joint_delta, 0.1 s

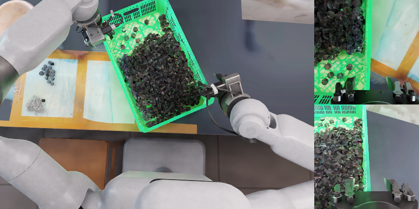R joints 14 18 -41 140 135 -41 62, 410 -135 156, 56 24 -79, 42 -91 2, 60. L joints 106 60 -62 -86 -25 -31 62, 529 242 155, 4 3 -100, -47 88 1, 61. Camera 158 8 1032, 17 3 -99, 5 -100 -2

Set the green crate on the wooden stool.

R572495430491510500472497 L490486489458547527477496
